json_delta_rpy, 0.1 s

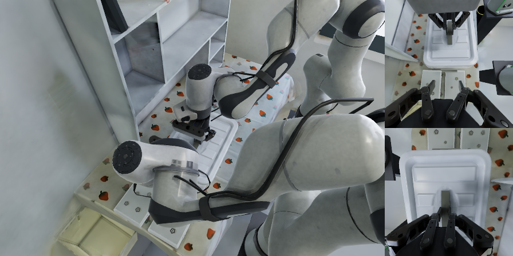R 385 84 181, 0 1 -100, 100 2 0, 22. L 388 309 242, 0 -34 -94, -100 0 0, 69. Camera 153 578 989, 28 -53 -80, -89 -46 0

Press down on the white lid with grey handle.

{"right": {"position": {"x": 1.4, "y": 2.6, "z": 0.8}, "grip": 0.00}, "left": {"grip": 0.80}}
